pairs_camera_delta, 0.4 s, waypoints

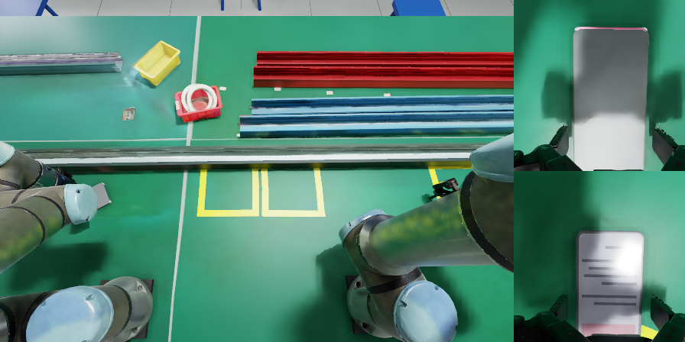R 551 121 759, -1 38 93, -40 -85 34, 88. L -513 91 755, -1 38 92, -52 -79 32, 87. Camera 754, 1 -38 -93

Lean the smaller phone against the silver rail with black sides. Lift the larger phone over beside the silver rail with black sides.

R: position x=+0 y=+2 z=+5 | L: position x=+0 y=+2 z=+5 rotation rx=-0.2 ry=+0.0 rz=+0.0
